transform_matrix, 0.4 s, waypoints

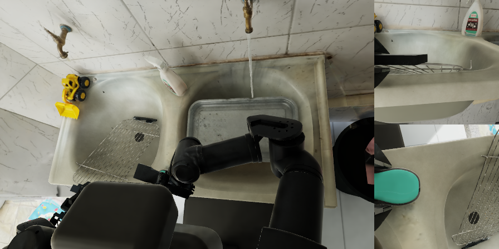R 179 127 32, 12 42 -90, 97 -26 0, 49. L 126 487 35, 89 -24 -38, -39 2 -92, 14. Camera 145 -196 867, 27 30 -91, 8 -95 -29
right matrix: 0.234 0.965 0.117 0.179 0.868 -0.261 0.422 0.127 0.438 0.003 -0.899 0.032; gripper: 0.049
left matrix: -0.233 -0.388 0.892 0.126 -0.970 0.022 -0.244 0.487 0.075 -0.921 -0.381 0.035; gripper: 0.014

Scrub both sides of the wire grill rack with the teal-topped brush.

right matrix: 0.229 0.967 0.112 0.178 0.871 -0.254 0.421 0.127 0.435 0.001 -0.900 0.030; gripper: 0.074
left matrix: -0.235 -0.385 0.893 0.127 -0.970 0.028 -0.243 0.488 0.069 -0.923 -0.380 0.036; gripper: 0.034
